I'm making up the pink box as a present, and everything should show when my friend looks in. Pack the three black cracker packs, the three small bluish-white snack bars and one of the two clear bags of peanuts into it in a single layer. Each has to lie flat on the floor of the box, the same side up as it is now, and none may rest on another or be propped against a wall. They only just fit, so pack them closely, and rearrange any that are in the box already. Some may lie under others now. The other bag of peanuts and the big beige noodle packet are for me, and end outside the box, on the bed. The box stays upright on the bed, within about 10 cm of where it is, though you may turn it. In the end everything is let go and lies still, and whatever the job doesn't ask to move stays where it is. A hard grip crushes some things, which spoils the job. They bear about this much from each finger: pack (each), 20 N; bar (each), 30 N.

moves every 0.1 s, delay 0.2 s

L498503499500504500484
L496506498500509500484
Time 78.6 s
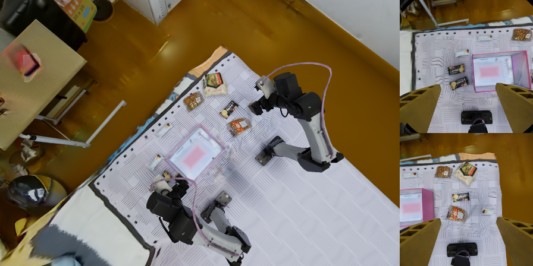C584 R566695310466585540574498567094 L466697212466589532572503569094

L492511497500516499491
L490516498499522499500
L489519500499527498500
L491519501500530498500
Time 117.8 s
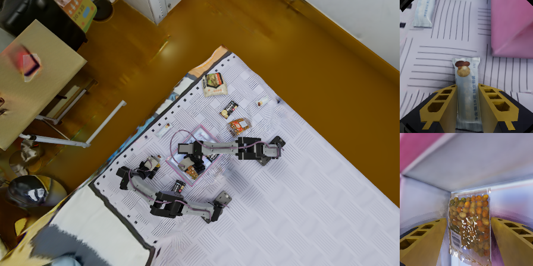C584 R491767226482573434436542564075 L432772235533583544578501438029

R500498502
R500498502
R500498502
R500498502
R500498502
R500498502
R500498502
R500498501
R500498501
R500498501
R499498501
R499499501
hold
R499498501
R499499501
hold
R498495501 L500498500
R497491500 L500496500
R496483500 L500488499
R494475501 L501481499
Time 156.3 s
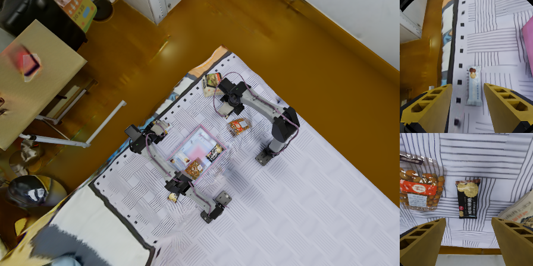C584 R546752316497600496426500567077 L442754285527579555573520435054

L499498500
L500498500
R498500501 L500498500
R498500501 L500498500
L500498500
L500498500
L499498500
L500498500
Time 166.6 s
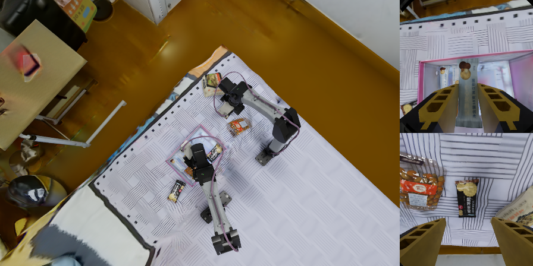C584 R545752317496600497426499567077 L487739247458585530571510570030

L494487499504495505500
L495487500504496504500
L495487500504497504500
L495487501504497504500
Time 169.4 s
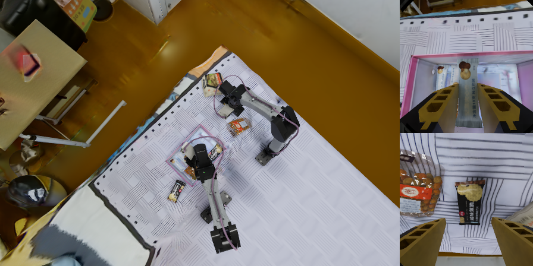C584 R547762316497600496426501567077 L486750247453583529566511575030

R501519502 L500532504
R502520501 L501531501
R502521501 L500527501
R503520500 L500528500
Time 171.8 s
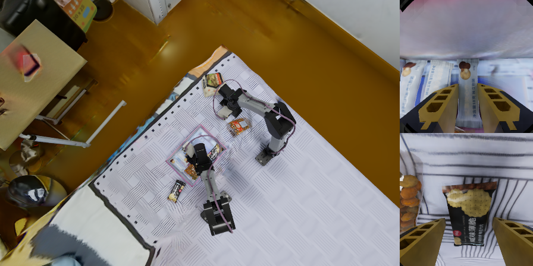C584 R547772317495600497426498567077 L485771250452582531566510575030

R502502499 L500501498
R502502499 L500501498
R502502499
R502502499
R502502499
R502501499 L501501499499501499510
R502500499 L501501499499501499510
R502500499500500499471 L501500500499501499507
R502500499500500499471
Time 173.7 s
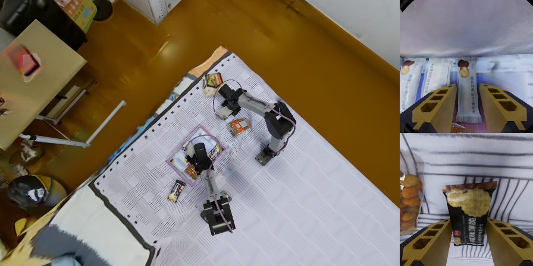C584 R547772317496600497426499567051 L486770249455585528567511573039

R501487500 L497448504504499502500
R500480499 L497446502503499502500
R500475499 L498452500
R494465499502500502500 L498447497
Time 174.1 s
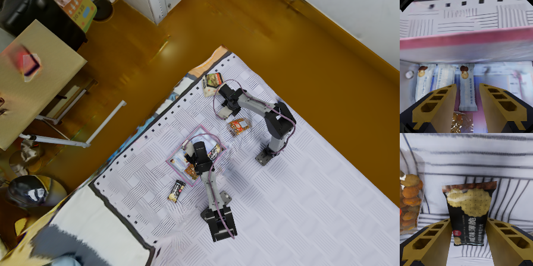C584 R548772316498600496426501567051 L485757251454583531567510574039

R488456498504501504500 L499441495
R479447491507501507500 L496439486499506500539
R472442484509501509500 L493442475499512500539
R469443479509501510500 L491462464498517499521
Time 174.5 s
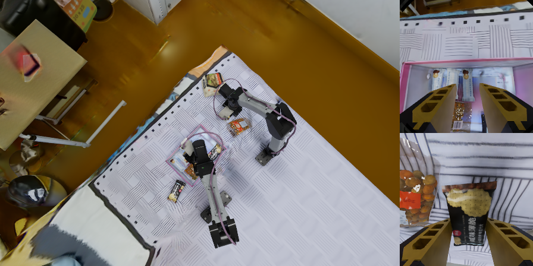C584 R547766314499600495426503567051 L485741252455583532568509573057

R470447478508502510500 L492479462497521498500
R476456485507503508500 L496490473497520498500
R477457486507504508500 L499499474497523498500
R476455485507504509500 L499502474497525498500
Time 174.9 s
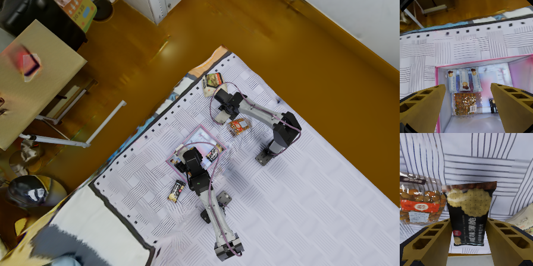C584 R539755306493600501424494565051 L479731241461584537577508563078

R477457486507503510500 L499501476499522498500
R475454484508503511500 L498497476500523499500
R474454482508503511500 L500497477500525499500
R475458484507503510500 L500498479500523499500
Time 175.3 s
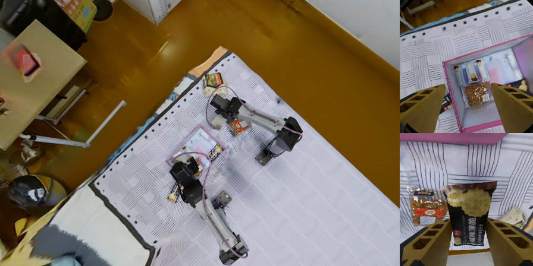C584 R533748301490599505425490565051 L476732232471587540588507548078

R472460481507503511500 L500498477500524500500
R471462479508504512500 L500496477501526500500
R474464481507504511500 L499494480501523500500
R470466478508503513500 L498493480501524500500
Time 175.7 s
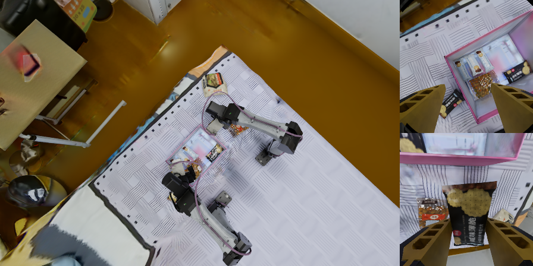C584 R526742293487599509425484564051 L473733223482589542595505531078

R467468478508504514500 L498493480501526500500
R470471481507504513500 L498495482501523500500
R465473479507504514500 L498495479501524500500
R461477479507504515500 L499495478501526500500
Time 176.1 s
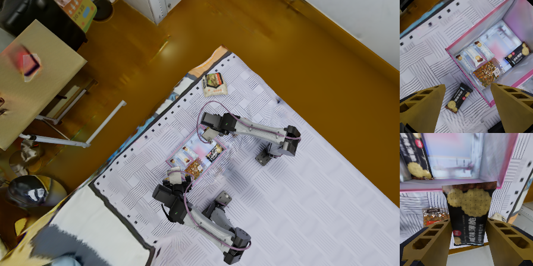C584 R520739284483598513425479563051 L469732215490590543599504513078

R464481482507504514500 L499495480501523500500
R461486479506504513500 L499496477501525500500
R459487478506504513500 L500496474500527499500
R464485484505504513500 L500495478501521499500
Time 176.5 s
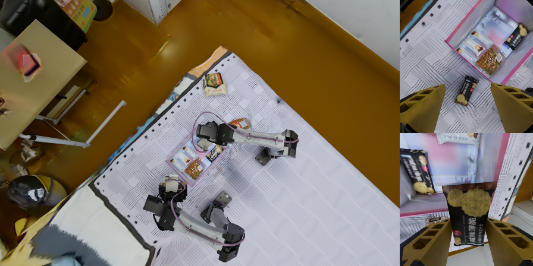C584 R513737276478596518427472562051 L467733207500591542600504492078

R466484485505504513500 L500501476500523499500
R469483487505504513500 L502506473500526499500
R471483490504504512500 L500519474499523499500
R475484492503503511500 L501528478499519499500
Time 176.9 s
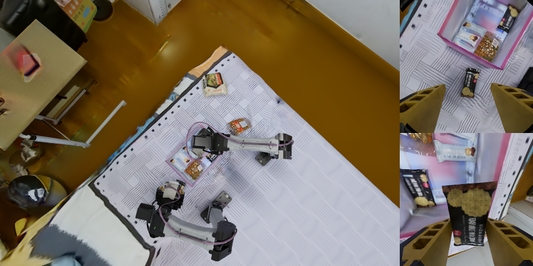C584 R506738270475594523429466561051 L463733200508591540596503472078

R479483496502502510500 L504530485499515499500
R482482499502502510500 L504524490499510500500
R483482499501502510500 L501521493499506501500
R484483499501501509500 L500519496500503501500
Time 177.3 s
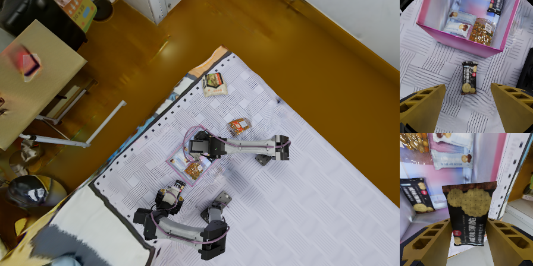C584 R504739268474593525430464561051 L463742194516591537590501457078

R484483499501501509500 L500519497
R484483499501501509500 L500518497
R484483499501501509500 L500515497
R486486499501501508500 L501513498
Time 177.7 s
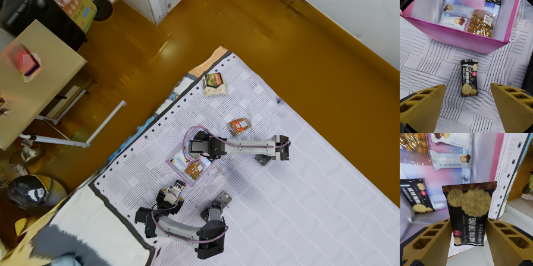C584 R503738268473593525430463562051 L462747194516591537589503455078

R491490500500501505500 L502512498
R496495500 L502512498
R499497500 L503512498
L503510498
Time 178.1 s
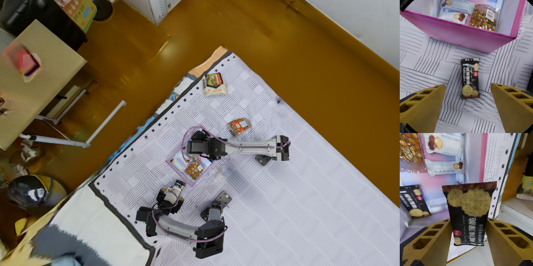C584 R499735267467591526433458562051 L462750194515592537589504455078

L503507498
L503504498
L503503498
L504503498
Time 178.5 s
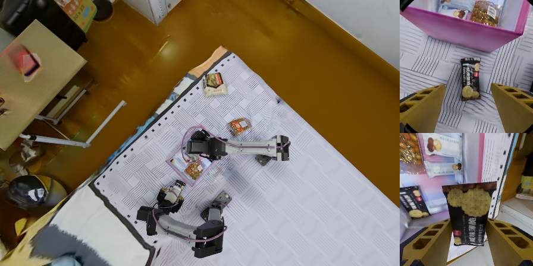C584 R499735267467591526434458562051 L462751194515592537589504455078

L504503498
L504503498
L503502498
L502501499
hold
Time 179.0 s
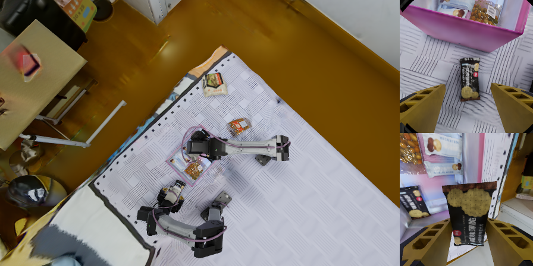C584 R499735267467591526434458562051 L462752194516591537589503455078

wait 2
R501504501 L502504499
R501508501 L502508499
R501520503 L502520498
R500531505 L500530498500501501500
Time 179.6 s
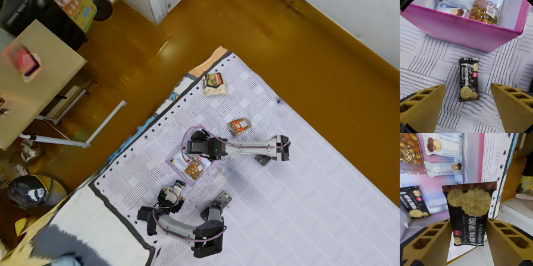C584 R499735267467591526434458562051 L464753193517591537589501455078

R499539506 L498533498
R495542507 L495532499500501504500
R493535507500499503500 L491523499500501505500
R491537507500499503500 L490520500500501505500
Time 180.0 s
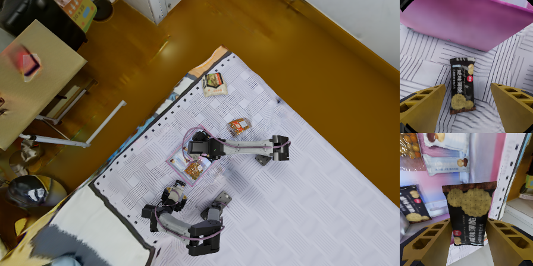C584 R501746268469591526433460562051 L467763192521591536589498455078

R491538507 L489519500500501505500
R493534505 L491515500500501504500
R495531505 L493513500500500504500
R495526504 L493511501500500504500
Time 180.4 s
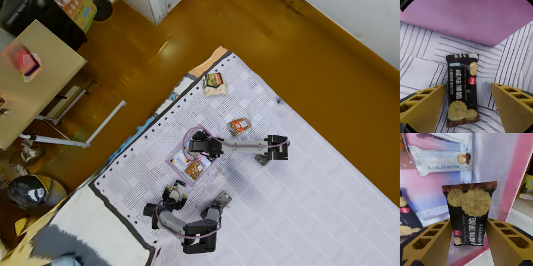C584 R500755270467591527434458562051 L466769192520591536589499454078

R496522503 L494508501501500503500
R497523503 L494505501
R498523503 L494502501
R499522502 L494502501
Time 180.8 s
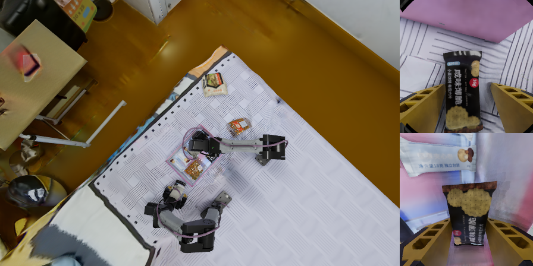C584 R499759270466590527435457562051 L465771192519591536589500454078

R501522502 L494502501
R501519502 L494502501
R501519502 L494502501
R501519502 L495502501
